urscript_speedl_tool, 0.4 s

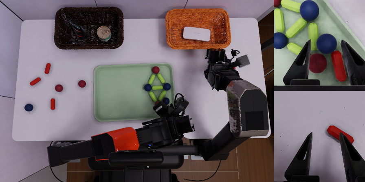R 443 824 245, 76 56 33, 34 9 -94, 41. L 140 824 73, 15 73 67, 78 33 -53, 46. Camera 874, 0 99 15, 100 0 0

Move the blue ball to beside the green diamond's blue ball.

speedl(in_tool([0.000, 0.000, 0.000, 0.00, 0.00, 0.00]), a=5) # right
rq_move(144) # right
speedl(in_tool([-0.022, 0.003, 0.031, 0.06, -0.05, 0.05]), a=5) # left
rq_move(131) # left
